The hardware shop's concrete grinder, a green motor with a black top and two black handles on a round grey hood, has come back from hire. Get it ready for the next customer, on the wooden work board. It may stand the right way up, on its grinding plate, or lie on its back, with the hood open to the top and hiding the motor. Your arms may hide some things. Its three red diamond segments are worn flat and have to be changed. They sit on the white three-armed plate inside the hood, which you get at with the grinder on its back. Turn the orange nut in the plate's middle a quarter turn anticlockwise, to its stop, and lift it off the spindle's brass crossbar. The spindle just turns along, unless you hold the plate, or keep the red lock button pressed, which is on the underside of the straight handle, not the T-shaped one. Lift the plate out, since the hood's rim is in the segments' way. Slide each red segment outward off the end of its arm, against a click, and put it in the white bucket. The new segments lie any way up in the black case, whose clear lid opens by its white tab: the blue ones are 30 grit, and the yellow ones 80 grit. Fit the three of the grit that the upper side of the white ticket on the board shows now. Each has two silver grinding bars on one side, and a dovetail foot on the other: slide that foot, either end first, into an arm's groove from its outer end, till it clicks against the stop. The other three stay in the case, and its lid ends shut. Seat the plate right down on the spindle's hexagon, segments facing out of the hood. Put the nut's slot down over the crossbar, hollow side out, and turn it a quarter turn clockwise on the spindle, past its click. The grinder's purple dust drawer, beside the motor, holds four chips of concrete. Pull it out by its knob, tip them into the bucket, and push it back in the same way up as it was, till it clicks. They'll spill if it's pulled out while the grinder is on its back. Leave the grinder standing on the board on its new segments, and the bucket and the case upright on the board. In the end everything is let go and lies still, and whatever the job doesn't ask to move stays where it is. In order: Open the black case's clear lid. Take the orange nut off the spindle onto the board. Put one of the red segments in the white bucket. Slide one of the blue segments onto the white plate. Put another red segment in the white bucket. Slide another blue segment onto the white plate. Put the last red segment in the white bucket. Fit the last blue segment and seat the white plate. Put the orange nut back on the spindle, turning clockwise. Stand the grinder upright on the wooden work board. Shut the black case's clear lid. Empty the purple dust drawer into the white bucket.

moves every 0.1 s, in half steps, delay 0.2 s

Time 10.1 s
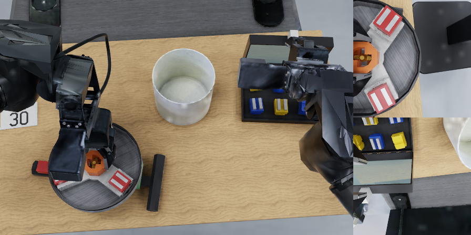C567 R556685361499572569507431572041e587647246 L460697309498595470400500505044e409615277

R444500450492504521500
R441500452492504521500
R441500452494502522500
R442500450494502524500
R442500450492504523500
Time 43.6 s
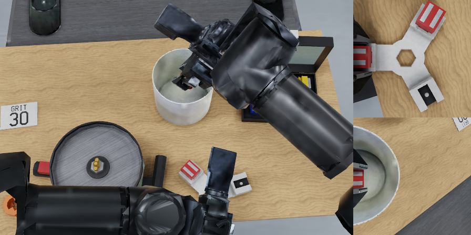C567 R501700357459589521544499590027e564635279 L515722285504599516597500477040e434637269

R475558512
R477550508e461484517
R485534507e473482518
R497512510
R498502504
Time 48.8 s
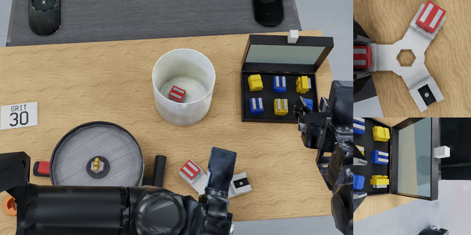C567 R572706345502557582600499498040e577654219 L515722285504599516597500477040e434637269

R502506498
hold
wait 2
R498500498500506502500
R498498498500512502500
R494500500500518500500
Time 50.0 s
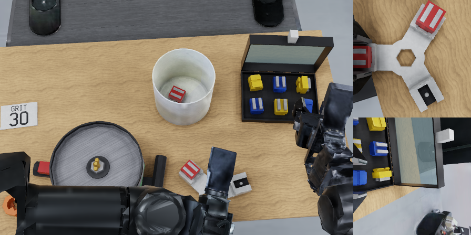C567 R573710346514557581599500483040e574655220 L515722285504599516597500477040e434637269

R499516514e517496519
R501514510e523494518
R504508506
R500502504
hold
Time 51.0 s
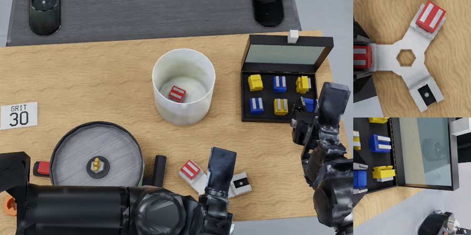C567 R574717350514558581599500483027e577654226 L515722285504599516597500477040e434637269

hold
R497458490
R496416478
R499430486499476466490
R500474496493454433490e589464523
R494498498486444423490e593456545
R492494503488442423490
R490492505487442425490
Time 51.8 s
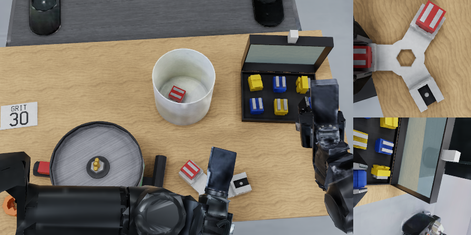C567 R574707346515558580595470504027e588650226 L515722285504599516597500477040e434637269

R490496503485442425490
R490494503488442423490
R492494503488442423490
R490496501486442423490
R492496503488442423490
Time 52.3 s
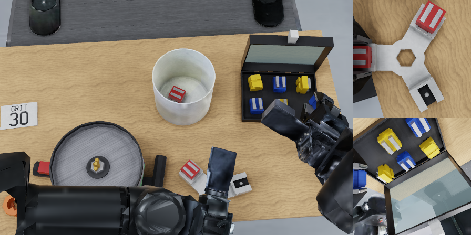C567 R574707346515558580540422548027e603637241 L515722285504599516597500477040e434637269

R494500502488444423490
R502502500486444423490
R507502488485470453490
R514502479485500481490
R509504463480514493490
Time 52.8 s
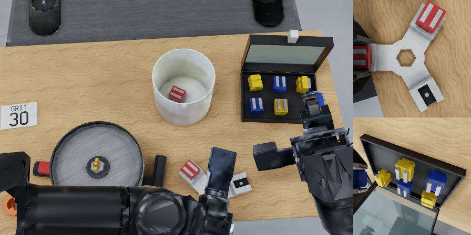C567 R573707346514559580461429559027e607627256 L515722285504599516597500477040e434637269

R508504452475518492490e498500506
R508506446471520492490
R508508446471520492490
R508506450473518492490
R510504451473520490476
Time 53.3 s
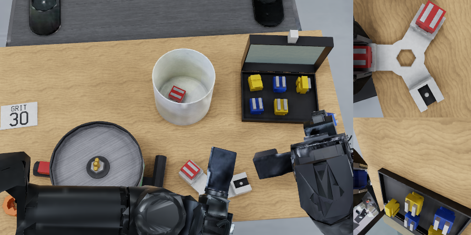C567 R578709334532573560465450579026e607625259 L515722285504599516597500477040e434637269

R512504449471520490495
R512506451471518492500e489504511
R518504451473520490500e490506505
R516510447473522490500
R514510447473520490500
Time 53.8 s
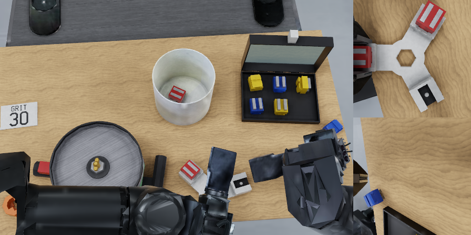C567 R582711320548582531478477595000e604624264 L515722285504599516597500477040e434637269

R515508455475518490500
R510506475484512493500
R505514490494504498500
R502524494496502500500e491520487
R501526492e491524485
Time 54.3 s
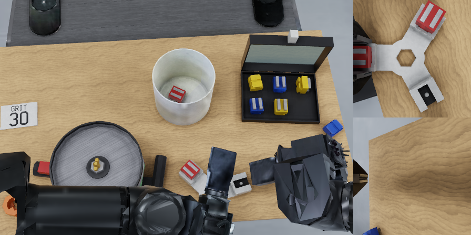C567 R585713309556582507492498600000e600625267 L515722285504599516597500477040e434637269

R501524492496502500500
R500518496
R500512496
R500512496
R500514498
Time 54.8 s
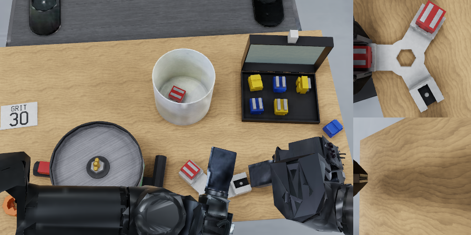C567 R585718308557582504493500600000e598629265 L515722285504599516597500477040e434637269

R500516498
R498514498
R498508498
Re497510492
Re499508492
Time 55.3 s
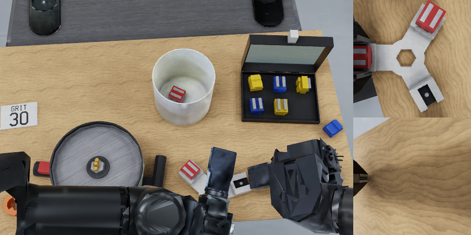C567 R585721308557582504493500600000e597630265 L515722285504599516597500477040e434637269

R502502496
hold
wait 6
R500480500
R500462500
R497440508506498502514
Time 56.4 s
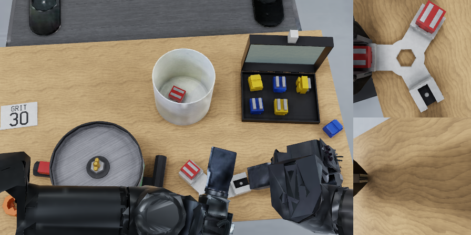C567 R585721307557582503493501600000e598630264 L515722285504599516597500477040e434637269

R497430512508496503506
R499452520515488509508
R498476530525482514500
R500490522525482514512
R499496520523482514509
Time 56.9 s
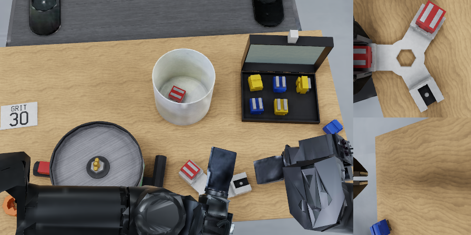C567 R586709311553583515487491599008e605624263 L515722285504599516597500477040e434637269

R500496522523482516514
R500494522525482516510e532492448
R500494522525482516514e530492450
R501496518523484516509
R503496510513492509506
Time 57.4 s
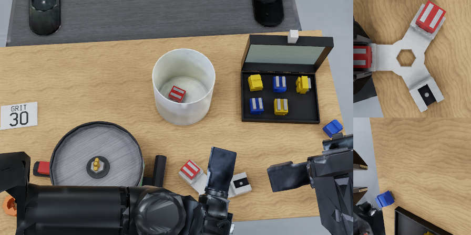C567 R586707319537582543473465590027e613621253 L515722285504599516597500477040e434637269

R501498508512492507510
R495496516515488509509
R501496512513488509505
R500498506508494505500
R502498506508496505500
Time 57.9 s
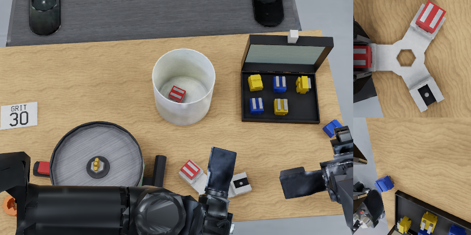C567 R586706324524577559467449580041e618618246 L515722285504599516597500477040e434637269

R497496512512492507500
R503496512512490507500
R503498510512490507500
R506500506512524531500
R504502500512556555500
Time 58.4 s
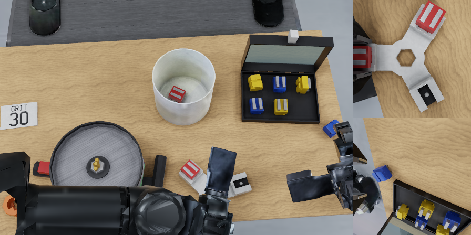C567 R585704327515572568465440572042e620616243 L515722285504599516597500477040e434637269

R492494503515566563500
R494494502515566565500
R500494502513568565500
R504494502513568563500e473554428
R506498502513568563500e460566419
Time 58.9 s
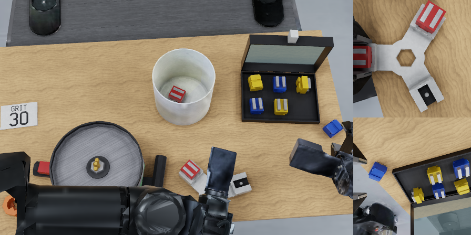C567 R586705327513571569534431564042e618621236 L515722285504599516597500477040e434637269

R510504495513570565500
R512502497513570565500
R512502497513570565500
R510502499513568565500
R508502497511568565500
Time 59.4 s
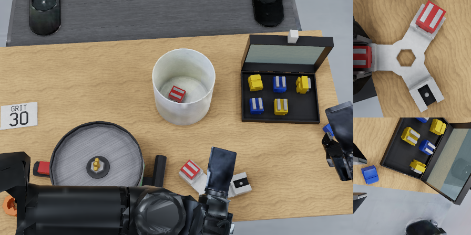C567 R585704327513570570593466517042e607636218 L515722285504599516597500477040e434637269

R508502497505542536500
R506500498503514510500
hold
hold
hold
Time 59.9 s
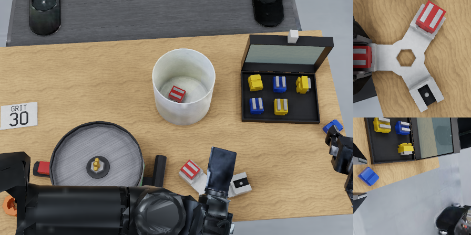C567 R586704327514570570598500480042e593646210 L515722285504599516597500477040e434637269

hold
R500502500492470471495
R500502500486440441495
R496494504487426431500
R490496501485426431500
R492500499485428431500
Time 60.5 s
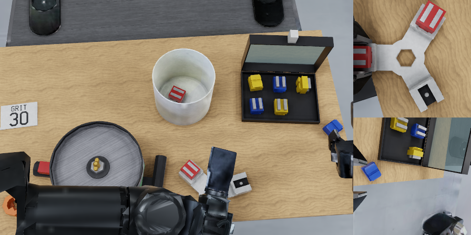C567 R587705327515571569596473507038e602639215 L515722285504599516597500477040e434637269

R490498501485426431500
R492498499485426431500
R492498501485426431500
R492500499485428431500
R494500498485428433500
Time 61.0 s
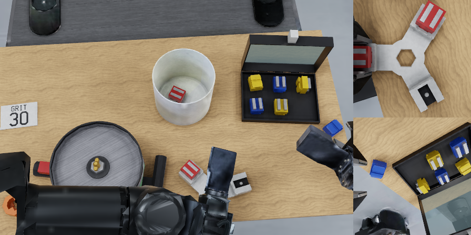C567 R587705327514571569538431562038e618622233 L515722285504599516597500477040e434637269

R496502496485430433500
R504504498485430429500
R504506496485430429500
R510504499487432431500
R512502503489466457500
